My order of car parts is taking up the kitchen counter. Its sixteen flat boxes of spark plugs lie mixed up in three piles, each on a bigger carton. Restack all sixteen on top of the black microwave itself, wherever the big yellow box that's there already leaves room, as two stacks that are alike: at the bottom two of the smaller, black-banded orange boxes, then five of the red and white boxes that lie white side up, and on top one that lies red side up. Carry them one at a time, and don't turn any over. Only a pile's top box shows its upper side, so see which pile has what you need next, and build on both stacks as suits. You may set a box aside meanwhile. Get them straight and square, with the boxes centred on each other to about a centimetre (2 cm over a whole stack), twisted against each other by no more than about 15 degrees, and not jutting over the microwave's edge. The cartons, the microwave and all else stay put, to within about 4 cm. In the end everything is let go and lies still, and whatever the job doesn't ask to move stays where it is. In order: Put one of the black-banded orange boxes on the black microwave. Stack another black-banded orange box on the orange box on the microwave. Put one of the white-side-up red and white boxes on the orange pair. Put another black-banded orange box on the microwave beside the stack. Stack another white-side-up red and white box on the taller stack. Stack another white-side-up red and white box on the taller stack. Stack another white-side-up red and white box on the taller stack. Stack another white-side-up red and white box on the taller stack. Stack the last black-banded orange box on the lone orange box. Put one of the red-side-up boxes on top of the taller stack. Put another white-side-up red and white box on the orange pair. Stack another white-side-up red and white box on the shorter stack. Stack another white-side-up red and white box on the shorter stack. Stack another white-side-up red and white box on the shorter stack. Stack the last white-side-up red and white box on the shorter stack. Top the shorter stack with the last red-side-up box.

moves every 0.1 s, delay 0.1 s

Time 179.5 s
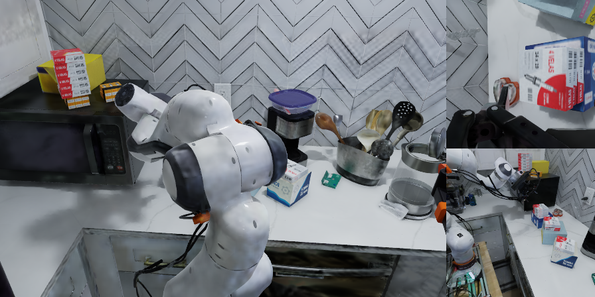C531 R464647515534571561493567426088e500580373

hold
hold
hold
hold
R504505532495500500460
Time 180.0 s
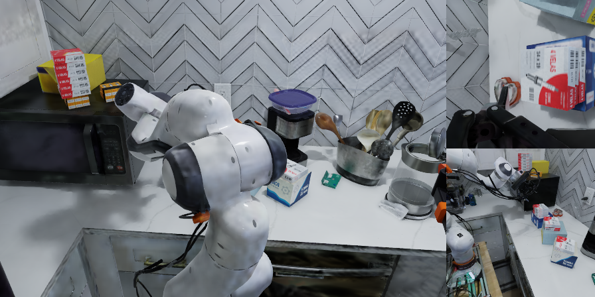C531 R463646515534571561493567426088e499580374

R507510564490500500460
R509518586486500500460
R507525596483499500460
R502532589485499500460
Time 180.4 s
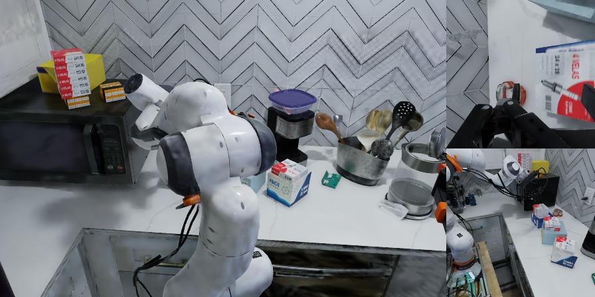C531 R466647525534575557492563422066e496580382

R498534578487499500467
R496537557491499499476
R495538541494499499485
R495531520496499499495
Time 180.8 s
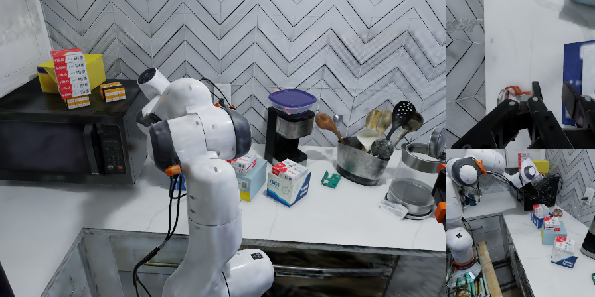C531 R469660550534581547492552415026e486587407

R495523506497499500500
R495510492
R495501482
R494497472
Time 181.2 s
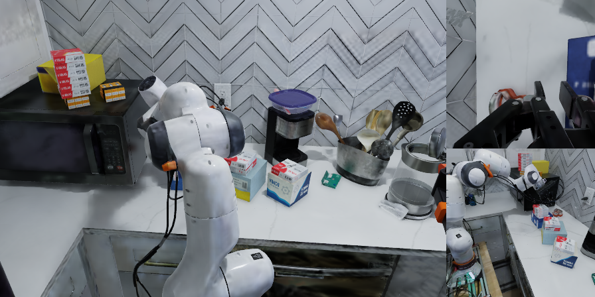C531 R469668554536582545493550414024e484590413

R494496464
R493495460
R494494460
R496495466
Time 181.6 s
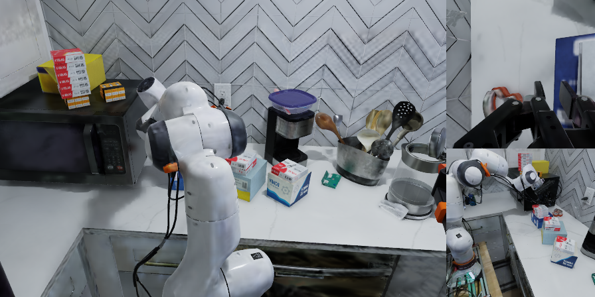C531 R467667549535582544493549413024e485588410

R497496473
R498481478505500501506
R498466481510500500506
R495461458519499500519
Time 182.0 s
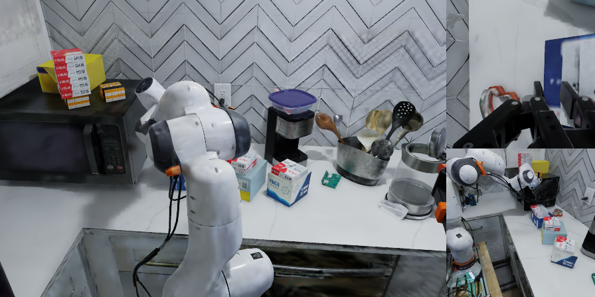C531 R467664545535581546493551415027e487586404

R493462432526499499514
R492475411529499499524
R492487399529499500515
R496507407529498501514
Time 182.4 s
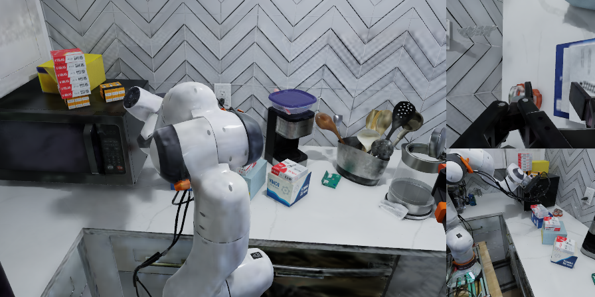C531 R465653534539565565496572431047e492581390

R499521420529498501507
R503535441527498501500
R506542459525499501500
R509540481521501500500
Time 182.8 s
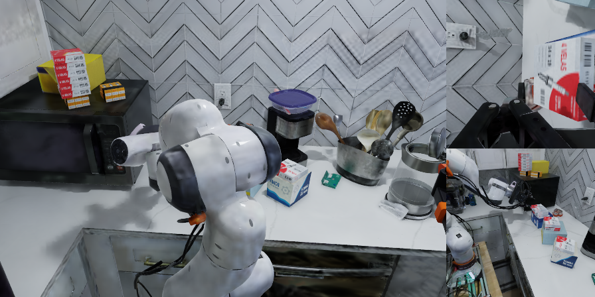C531 R462658515537542583498589455057e497580373

R510534497518501500500
R507521512514501500500
R506511521510501500500
R504502522507501500492
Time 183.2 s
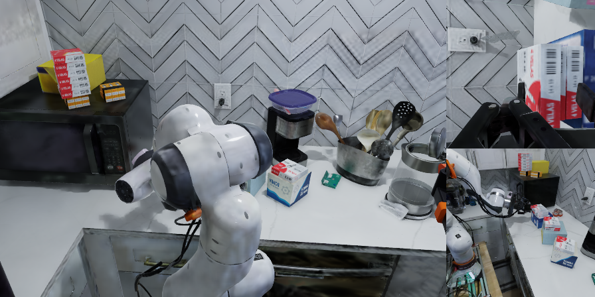C531 R465668513537527589499596471057e494580376

R502497522504501500492
R501495515503501500460
R500496509502500500460
R500495503501500500460
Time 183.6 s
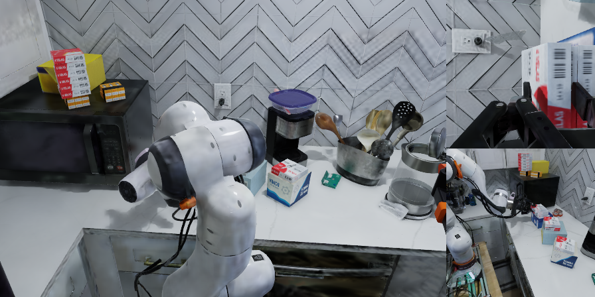C531 R465668519538524589498597475042e492580382

R501494499501500500463
R501489498501500500471
R501487496501500500472
R502477494501500500472
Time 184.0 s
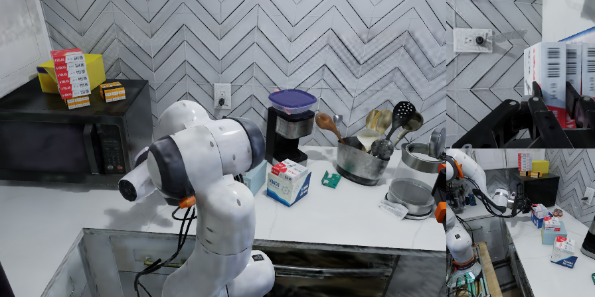C531 R465667520538524590498597475027e492580382

R502468492
R502458489500500499474
R502451487499500499475
R502460488499500499475
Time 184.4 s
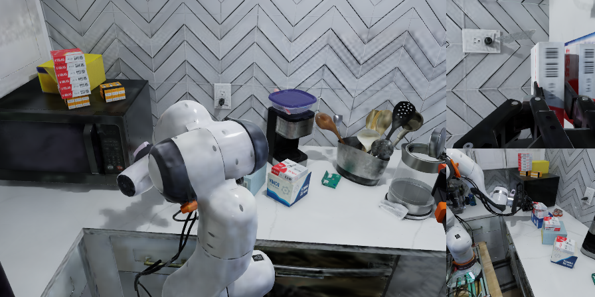C531 R465661520538523590498597476025e493580379

R502471489499500500475
R503484491
R503493492
R503496493
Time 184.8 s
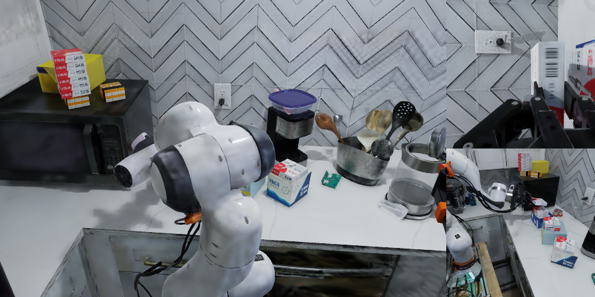C531 R464653519538522590498597477024e495580373

R503496493
R503495494
R503495494
R503497495
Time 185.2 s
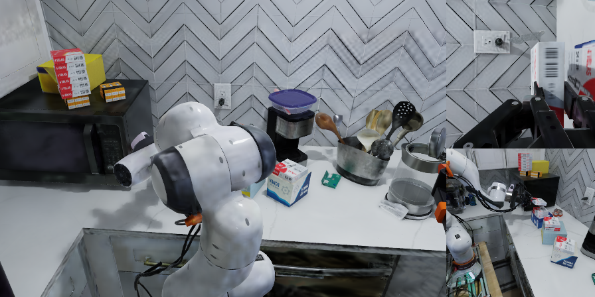C531 R464653518538523590498597476024e495580373

R503499497
R502501499
hold
R499502502
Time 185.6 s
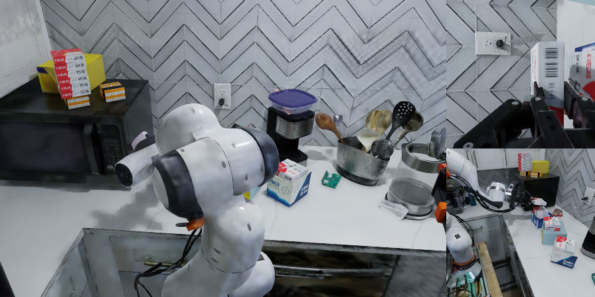C531 R465652517538523589498597476024e496580370

R499501502
R498501502
R493482504499496499490
R488464506497492499490
R477437510496487499490
R470417513495484499490
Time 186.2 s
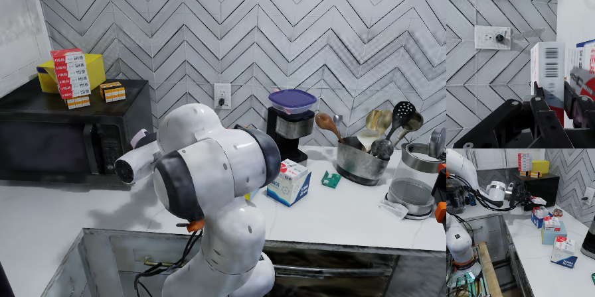C531 R463648517534526590500596473024e497580369

R458410515495483498490
R449411517495482498490
R437423522494481498490
R428433527493481498490
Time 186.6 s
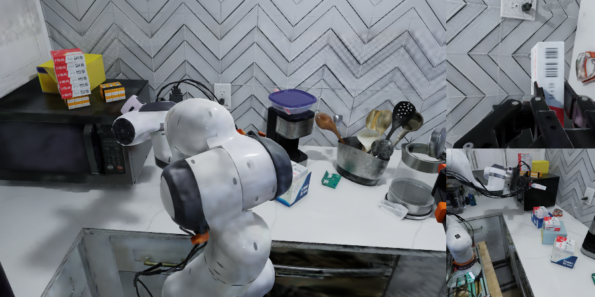C531 R452622520518531593505595468024e500581364

R421444534493481497490
R414453541492481497490
R409465550492480497490
R405472557492480497490
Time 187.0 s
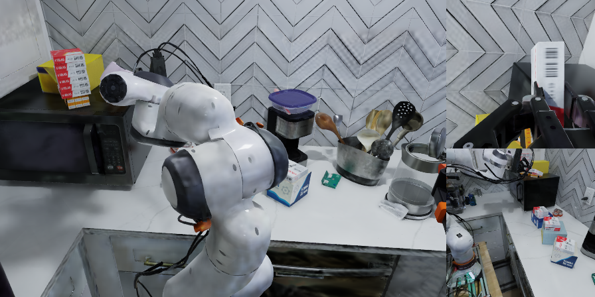C531 R435604524503536593512593464024e500580369

R409484565493482497490
R413493569494484497490
R428502566496489498490
R440508560498494498490
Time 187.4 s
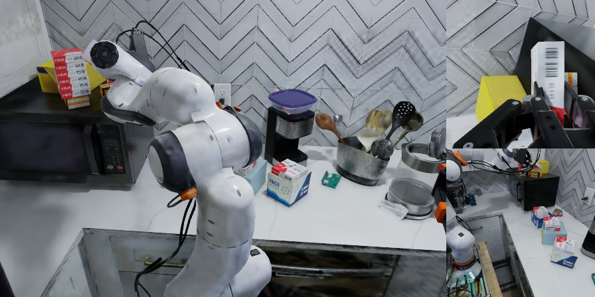C531 R411595539484544589522589460024e490581389

R457517545
R470524531
R479520519
R485513511
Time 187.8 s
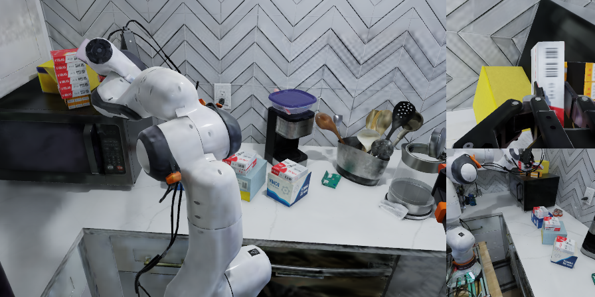C531 R401599550482545587525588460024e482585402

R488507507
R489505505
R489506505
R490507505
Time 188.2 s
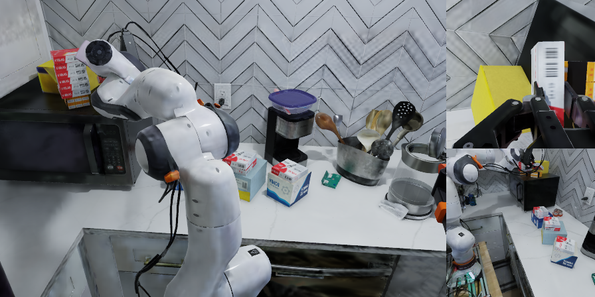C531 R400600551481545587525588460024e481586403

R491507505
R494505505
R497503504
hold
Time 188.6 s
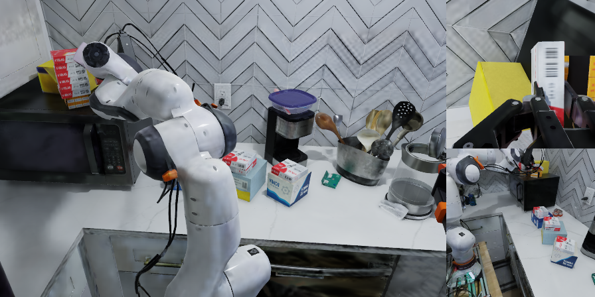C531 R397601553481545587526588460024e480587405

R502499500
R503499498
R503499498
R503500497
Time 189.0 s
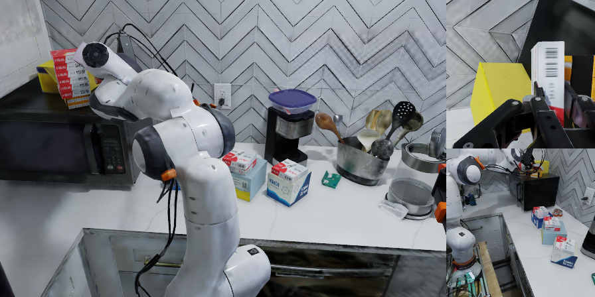C531 R397601553481545588525588460024e479588406

R502501497
R502501497
R501500497
R501500497
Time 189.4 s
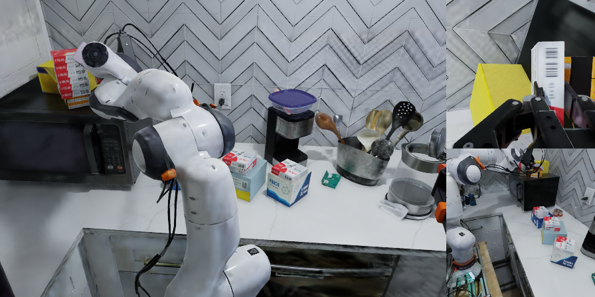C531 R397601553482545588525588460024e479588406

R501500497
R501500498
R501501498
R501502498
R500505498
R500507499
R500507499
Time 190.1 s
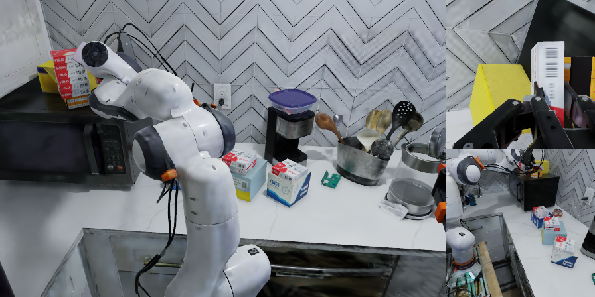C531 R397601553482545587525588460024e479587405

R500506499
R501504497500500501540
R502503495500500501540
R505502489500500501540
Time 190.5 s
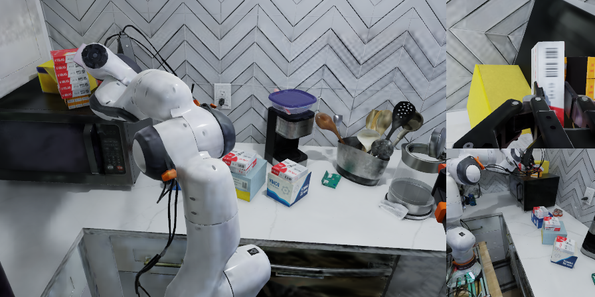C531 R398603553483545587525588459028e480587405

R508503484500499501534
R516504480500499501525
R524505478500499501517
R519505484500499501508
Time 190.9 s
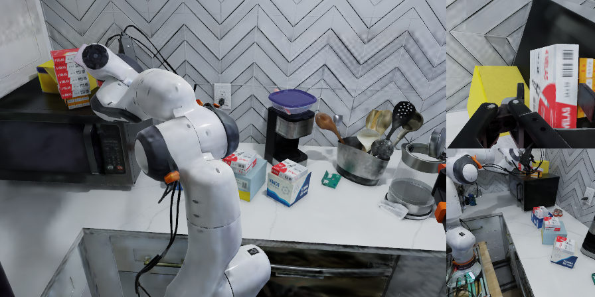C531 R400602550483545588524588459063e482586402

R513506492
R500507506
R490508518
R486508525
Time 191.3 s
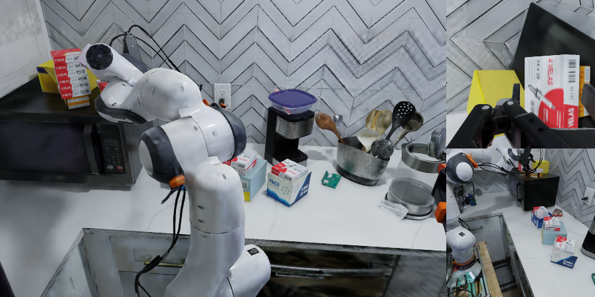C531 R404601546484545588524588459067e484584398

R483507529
R485505526
R488504522
R491503517
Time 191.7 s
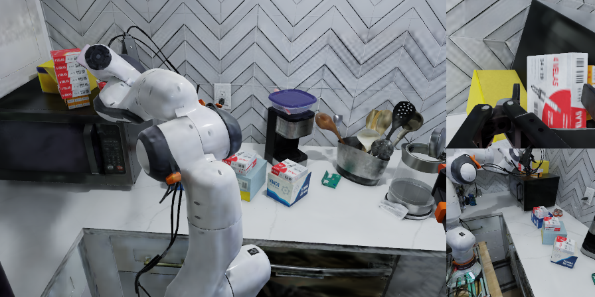C531 R402602550484545588524588459067e482585401

R494503514
R495503512
R495504511
R495504510
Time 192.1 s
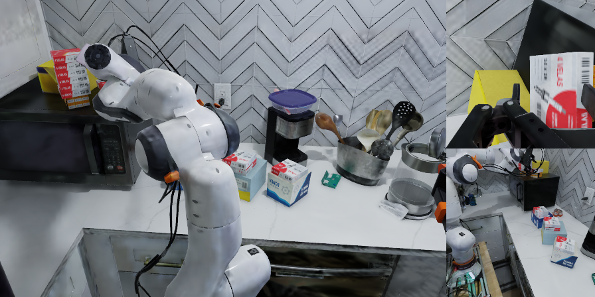C531 R401602552484545588523588459067e481586403

R495503508
R496503505
R497501502
R498500499
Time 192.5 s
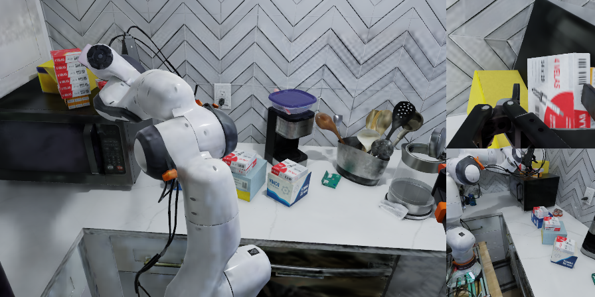C531 R400603554482545587524588459067e480587405

R499499498
R500499497
R500499498
R501499498
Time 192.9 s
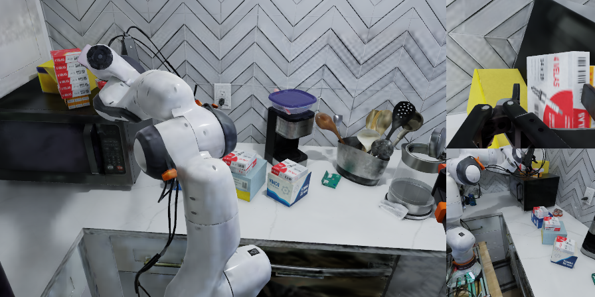C531 R400604554482545587524588459067e480587406

R502499498
R502499498
R506498491
R510496485
R518488470500500500521
R526483456499500499521
R536499454497504499519
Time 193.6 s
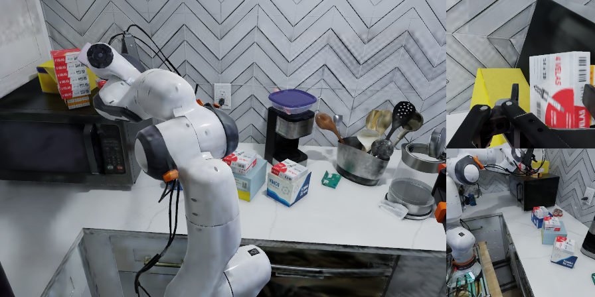C531 R401601552482544588524589460073e482586403

R545518457494509498510
R558545459490515497500
R566560460488520497500
R572567459487523497500
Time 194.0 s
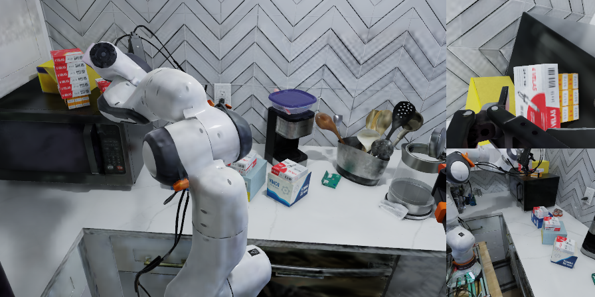C531 R411603543488549586522586454088e488582393

R575567457487525498500
R576565456488525498500
R576563456489525498500
R576562456489525497500
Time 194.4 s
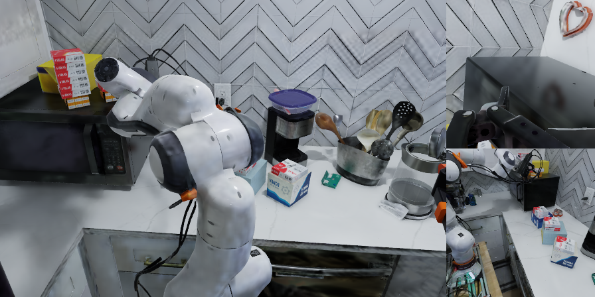C531 R430623534508561579512578439088e492581386

R576562456489525497500
R573558458490524497500
R569555460491523497500
R558545465494517498500
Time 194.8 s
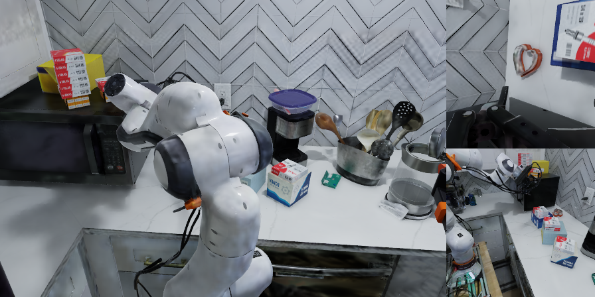C531 R447639526524569568501570429088e495580381

R548536469497511499500
R533521476500506499500
R523510482501504499500
R514502488503503500500
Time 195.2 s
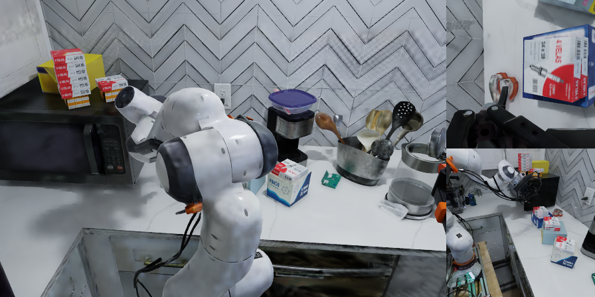C531 R461652519533573560493565424088e497580378

R510500491503502500500
R509500493503502500500
R509501494502502500500
R508501495
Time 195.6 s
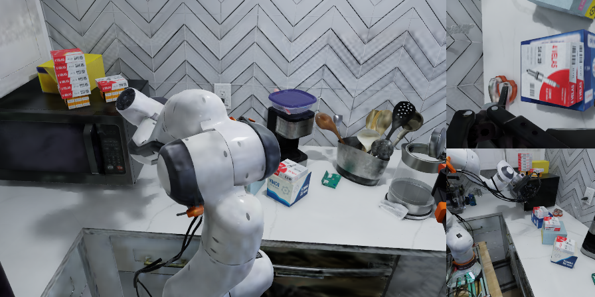C531 R462652517534572560492566425088e497580376

R505500496
R502500498
hold
hold
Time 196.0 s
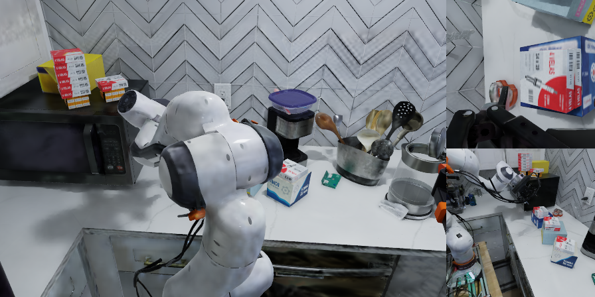C531 R465652516535572560491567426088e498580374

R498501501
R498501501
R498501501
R498500501
hold
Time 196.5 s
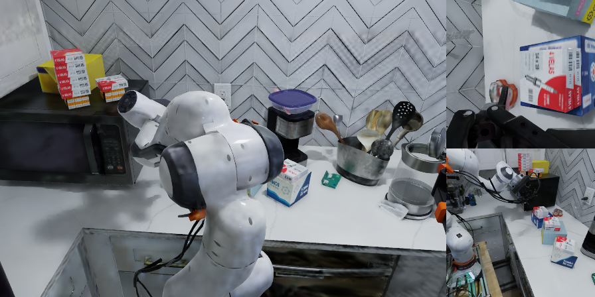C531 R464652516534572561491567426088e499580374

hold
hold
hold
R503505534495500500460
R507510567491500500460
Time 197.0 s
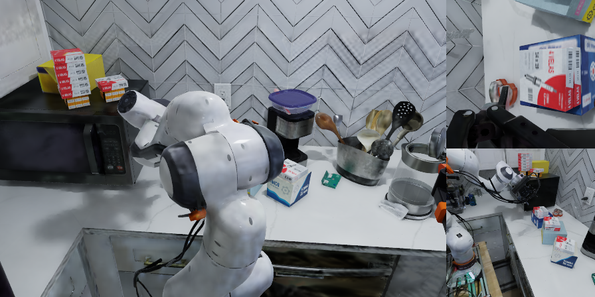C531 R464652516534572560491567426087e498580376

R508518588486499500460
R506525599483499500460
R503532593484498500460
R501534584487499500467
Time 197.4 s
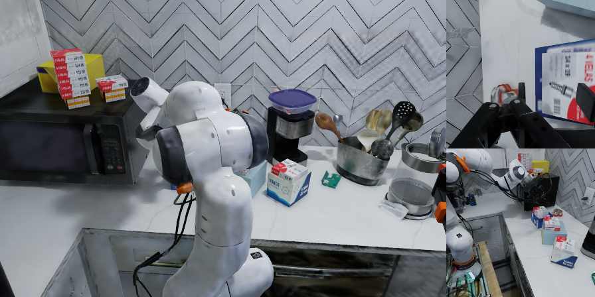C531 R468656535533578552490558419052e492582392

R500538563491499500477
R500540546493500499486
R499533525495500500495
R498525511497499501500
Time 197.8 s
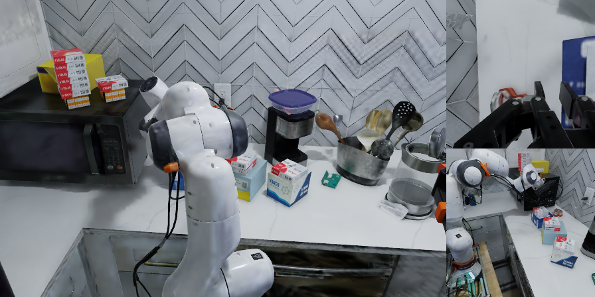C531 R469668552534582546491552415024e485589411

R497513497
R498504486
R498500475
R497498465
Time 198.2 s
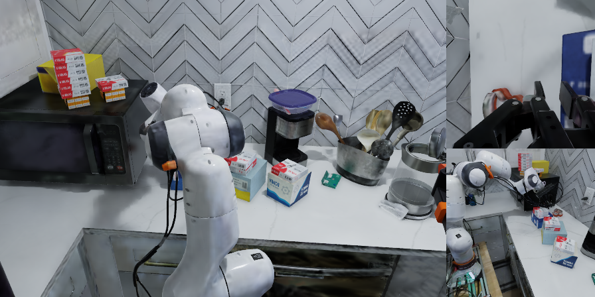C531 R468673553534582545492550414024e484590414

R496496461
R497496459
R498496467
R500497476
